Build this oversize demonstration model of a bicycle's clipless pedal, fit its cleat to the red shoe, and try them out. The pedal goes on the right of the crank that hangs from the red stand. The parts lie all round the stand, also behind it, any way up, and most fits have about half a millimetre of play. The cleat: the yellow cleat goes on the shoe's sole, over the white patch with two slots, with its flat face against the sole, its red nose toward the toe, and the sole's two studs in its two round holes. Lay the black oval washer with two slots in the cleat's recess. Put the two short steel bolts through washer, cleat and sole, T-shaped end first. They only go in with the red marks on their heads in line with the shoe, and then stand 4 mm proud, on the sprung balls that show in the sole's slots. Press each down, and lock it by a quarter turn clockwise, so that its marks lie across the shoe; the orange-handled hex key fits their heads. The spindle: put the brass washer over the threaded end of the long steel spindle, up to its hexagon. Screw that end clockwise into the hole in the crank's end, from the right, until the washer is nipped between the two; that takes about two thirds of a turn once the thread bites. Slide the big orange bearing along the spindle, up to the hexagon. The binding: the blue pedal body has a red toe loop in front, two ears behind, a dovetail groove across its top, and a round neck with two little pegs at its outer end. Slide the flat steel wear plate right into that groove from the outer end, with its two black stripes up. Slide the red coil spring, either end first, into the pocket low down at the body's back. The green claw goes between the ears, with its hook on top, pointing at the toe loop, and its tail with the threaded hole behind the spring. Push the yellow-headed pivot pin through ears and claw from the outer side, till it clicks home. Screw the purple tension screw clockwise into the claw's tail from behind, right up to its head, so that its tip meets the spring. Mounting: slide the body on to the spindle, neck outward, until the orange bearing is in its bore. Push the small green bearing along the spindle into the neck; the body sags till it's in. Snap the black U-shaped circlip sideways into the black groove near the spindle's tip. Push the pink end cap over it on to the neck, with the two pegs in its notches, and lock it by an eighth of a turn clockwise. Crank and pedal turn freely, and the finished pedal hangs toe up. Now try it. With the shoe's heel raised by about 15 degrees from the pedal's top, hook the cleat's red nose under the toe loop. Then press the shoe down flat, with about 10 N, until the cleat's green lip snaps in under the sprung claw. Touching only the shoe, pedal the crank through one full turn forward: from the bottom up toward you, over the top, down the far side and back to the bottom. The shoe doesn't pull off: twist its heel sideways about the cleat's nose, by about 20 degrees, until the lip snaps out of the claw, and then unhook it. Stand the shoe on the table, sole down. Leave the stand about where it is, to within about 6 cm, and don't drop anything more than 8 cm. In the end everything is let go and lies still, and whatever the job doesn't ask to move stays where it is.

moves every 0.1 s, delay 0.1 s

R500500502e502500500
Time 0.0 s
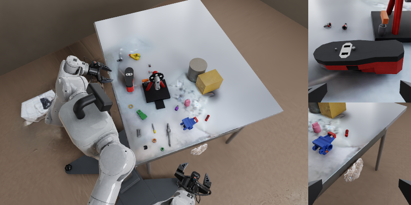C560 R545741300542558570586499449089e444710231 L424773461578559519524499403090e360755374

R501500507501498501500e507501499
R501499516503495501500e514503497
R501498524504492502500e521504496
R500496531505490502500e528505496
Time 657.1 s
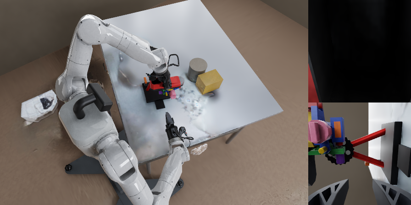C560 R513775389476500597500600500029e495748262 L516747424526596510478496598064e431641418

L504507500e505501497
L503507500e504501497
L502508500
L501507500
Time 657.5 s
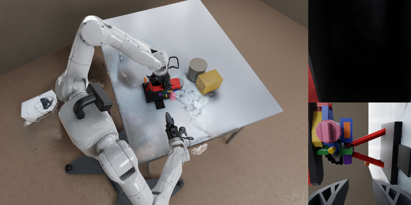C560 R513775389476500597500600500029e495748262 L516752424526596510478496598064e433643418

L500507499
L499508499
L499507499
L498506499
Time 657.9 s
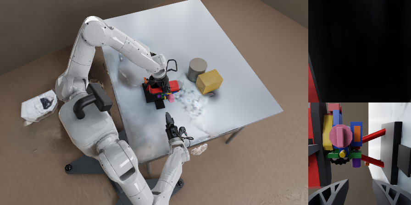C560 R513775389476500597500600500029e495748262 L514757423525596510478496598064e434644419

L497506499
L498505499
L497504499
L495505499
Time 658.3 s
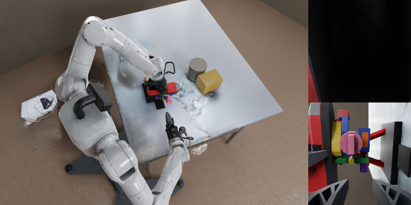C560 R513775389476500597500600500029e495748262 L511761423525596510478496598064e434644420

L495504499
L496502499
L496501499
L494501499
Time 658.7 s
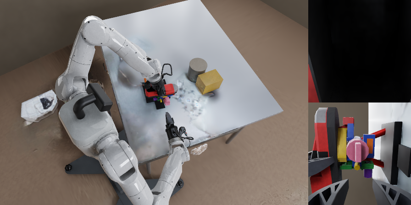C560 R513775389476500597500600500029e495748262 L508763422526596510478496598064e433644421

L495501499
L496500499
L496499499
L495499499
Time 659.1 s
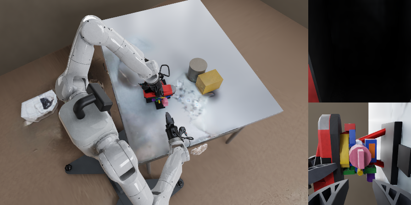C560 R513775389476500597500600500029e495748262 L505764421526596510478496598064e432644421

L496499499
L497498499
L497498499
L498498500
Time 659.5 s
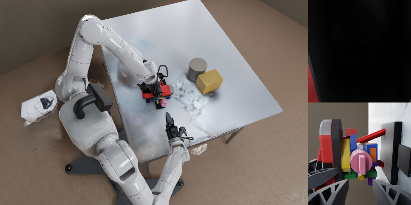C560 R513775389476500597500600500029e495748262 L502765420526596510478496598064e431643422

L499498500
L498498500
L498498499
L498498499
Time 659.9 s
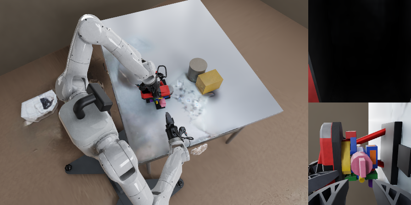C560 R513775389476500597500600500029e495748262 L501765420527596510478496598064e430643422

L498498499
L497498499
L497498499
L498498500
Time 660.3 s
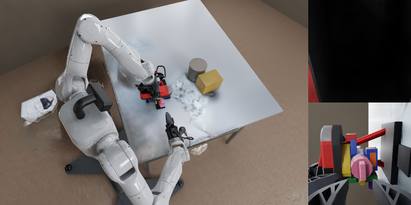C560 R513775389476500597500600500029e495748262 L500765420527596510478496598064e429642422

L498498500
L497498499
L497498499
L499498499
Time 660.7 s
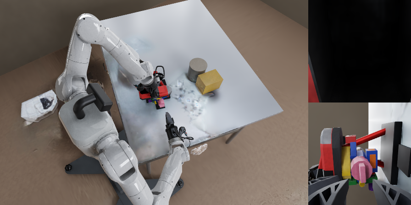C560 R513775389476500597500600500029e495748262 L498765420527596510478496598064e428642422

L500498500
L501498500
L501498500
L501498500
L501498500
L501498500
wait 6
L501500498500496500490
L502500496500492500490
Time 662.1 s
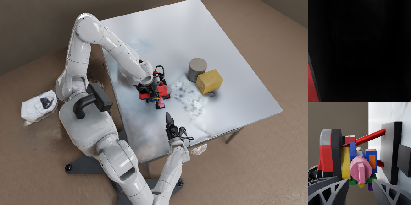C560 R513775389476500597500600500029e495748262 L498765420527596510478496598064e427642422

L503500494500491500490
L503500493500492500490
L502500494500494500490
L502500495500496500490
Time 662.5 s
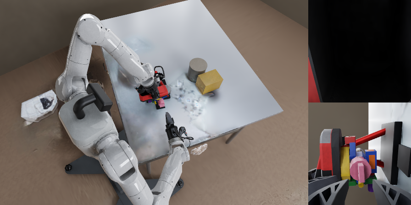C560 R513775389476500597500600500029e495748262 L498764418525596514465495594064e430641419

L503500495499496499490
L504500494499495499490
L504500492499494499490
L504501491499495499490
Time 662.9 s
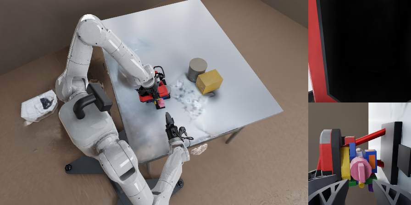C560 R513775389476500597500600500029e495748262 L498764418524596517458494591065e431641418

L504501491498497500490
L504500490498497500490
L504500489498496499490
L505500488498495499490
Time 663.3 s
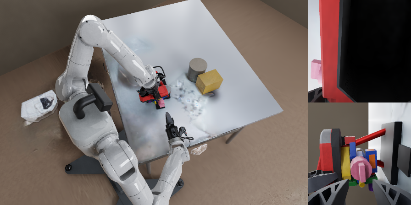C560 R513775389476500597500600500029e495748262 L499764418522596519452494588066e432641417

L505500488498497499490
L505500487498497499490
L506500487498496499490
L506500487497497499490
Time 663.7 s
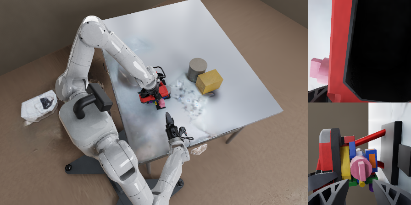C560 R513775389476500597500600500029e495748262 L499764417521595521446493584066e434641416

L505501488497498499490
L505501488498498499490
L504500488
L503500489
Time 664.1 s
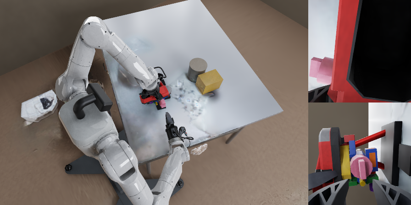C560 R513775389476500597500600500029e495748262 L500764417520595522442493582066e435642415

L503500489497501499490
L504500489497501499490
L504500489497501499490
L503500489
L503500489
L504500489
L504501492497505499490
L504501494497508499490
L503501494497507499490
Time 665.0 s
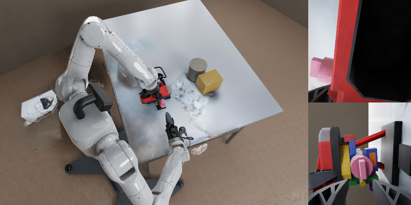C560 R513775389476500597500600500029e495748262 L500764417521596521445494584066e435642416

L502501496498506499490
L501501498498506500490
L501501498498506500490
L501501498498506500490
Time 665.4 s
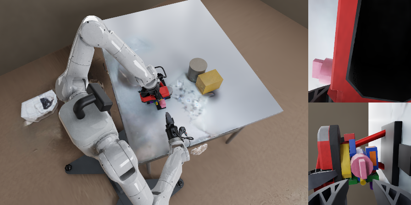C560 R513775389476500597500600500029e495748262 L501764417523596517452496588066e433642418

L500501498498505500490
L501501499498505499490
L501501500499506499490
L500501499499505500490
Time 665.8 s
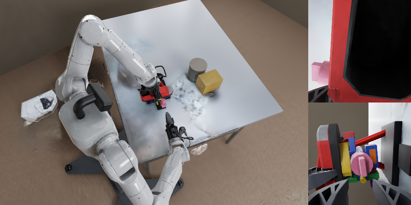C560 R513775389476500597500600500029e495748262 L501765418525596515459497591066e432642419

L500501499499504500490
L501501499498505500490
L501501500498505500490
L501501500499505500490
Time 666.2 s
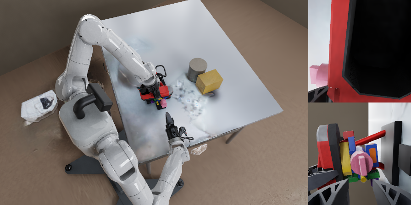C560 R513775389476500597500600500029e495748262 L501765419526596513464497593066e431642420

L501501499499505500490
hold
hold
hold
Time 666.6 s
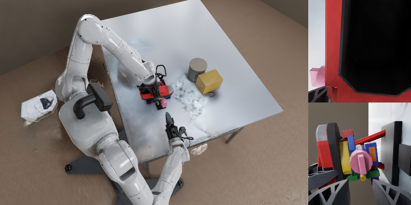C560 R513775389476500597500600500029e495748262 L501765420526596510469498595065e430643422

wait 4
R501499502499499498500
R503499503499497496500
R505497506498493492500
R508497508497491490500
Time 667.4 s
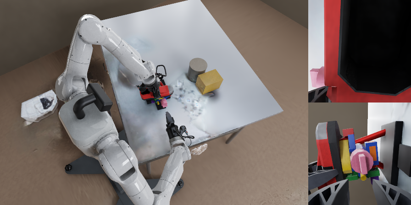C560 R514775390472502596505600499029e497747263 L501765420526596510470498595065e430643422

R511495510497490488500
R510495510497489487500e529488518
R507495507499493492500e523487511
R507498505498493492500
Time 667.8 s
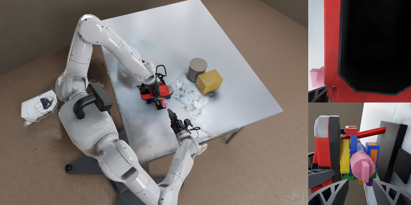C560 R517772394460511591521598498029e506745270 L501765420526596510470498595065e430643422

R507500507496490489500
R508495507499494492500
R507495508499494492500e520485513
R507499508497490489500e525479518
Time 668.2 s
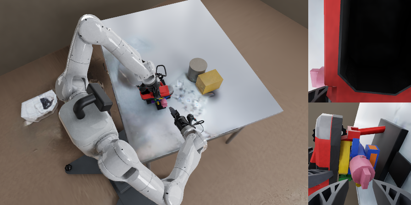C560 R519772396452519586533594498029e512742275 L501765420526596510470498595065e430643422

R508497506498493492500
R507499506497494492500
R506498508497490489500
R507493508499493492500e517481515
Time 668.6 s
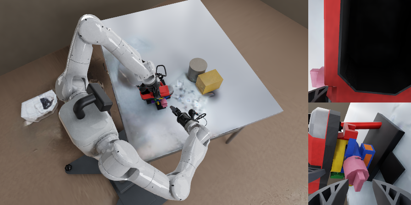C560 R522771398445530578546589499029e519736281 L501765420526596510470498595065e430643422

R507496507498494492500e517477515
R509501505496490488500
R507497506498493492500
R505496508498494493500
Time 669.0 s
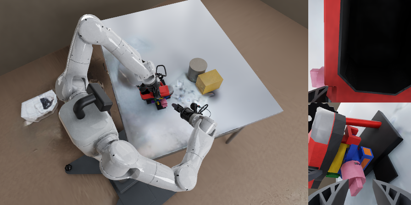C560 R525769401441539571558582503029e525728289 L501765420526596510470498595065e430643422

R507498508497490489500e513475524
R506495508499493492500e512476519
R507499506497493491500
R508500506496490489500
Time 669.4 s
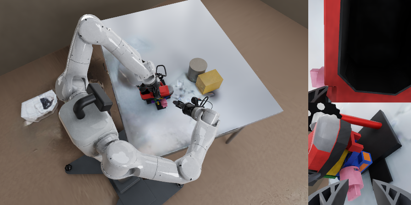C560 R527768403439548563566574507029e529721297 L501765420526596510470498595065e430643422

R506494508499493493500
R506497507498494493500
R508499506497492490500e504477522
R506494509499493491500e504476521
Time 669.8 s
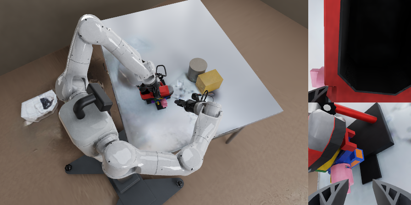C560 R530768405439558554574566512029e531715305 L501765420526596510470498595065e430643422

R506498506498494492500
R506499505497493492500
R506497507498493492500
R505497506499495494500
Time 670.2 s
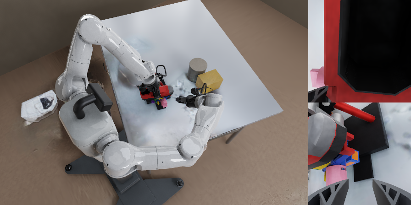C560 R532766408441566546580558519029e532708312 L501765420526596510470498595065e430643422

R504498504499496495500
R504498504499495494500
R504498505499495494500e498485515
R504498505499496495500e497486514
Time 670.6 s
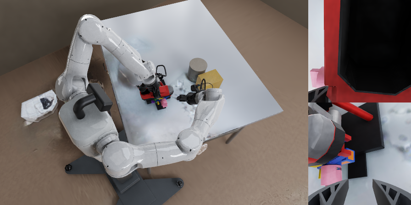C560 R534765410443571542582552524029e531704318 L501765420526596510470498595065e430643422

R505500502498496495500
R503500502499497496500
R502499503499497497500
R503498503499497497500
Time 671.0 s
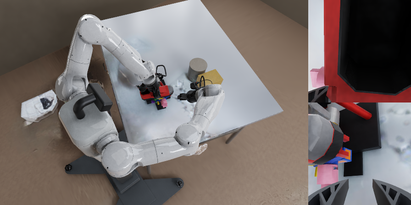C560 R535765411446575537584547527029e530701322 L501765420526596510470498595065e430643422

R503498503499497496500
R503499503499497496500
R502499503499497497500
R502498503500498497500
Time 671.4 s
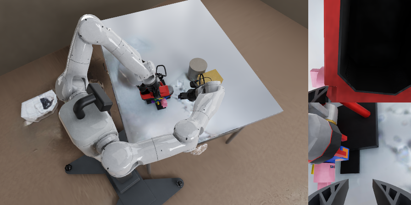C560 R536765411447578534585544529029e529699325 L501765420526596510470498595065e430643422

R503498503500498496500e497490507
R503499502499497497500e497490508
R503500501498497496500
R503500502499498496500
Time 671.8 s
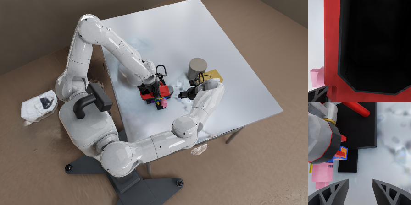C560 R537764412449580532585541532029e528696328 L501765420526596510470498595065e430643422

R503498503500497496500
R502499502500498498500
R501499501
hold
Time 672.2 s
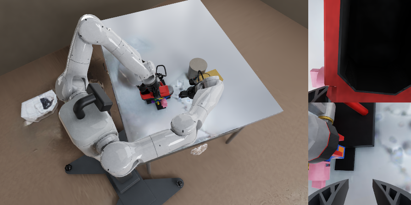C560 R538764413452582530586538534029e527696330 L501765420526596510470498595065e430643422

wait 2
L500499499499498502490
L500499498497495505490
L502498498497495506490
L502498499498495506490
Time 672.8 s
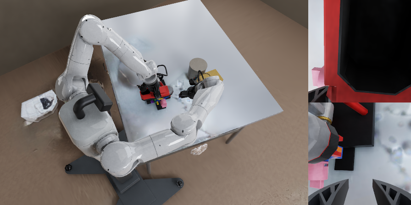C560 R538764413452582530586538534029e527696330 L501765419521597508466500594065e431643421

L502498499498495506490
L502498500498495505490
L502499501499497502490
hold
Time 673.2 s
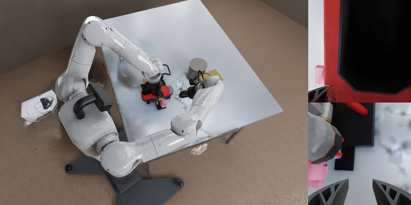C560 R538764413452582530586538534029e527696330 L501764418513599505460501592065e434644420

hold
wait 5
L499500502501498501490
L499501501501497501490
L500502500501497500490
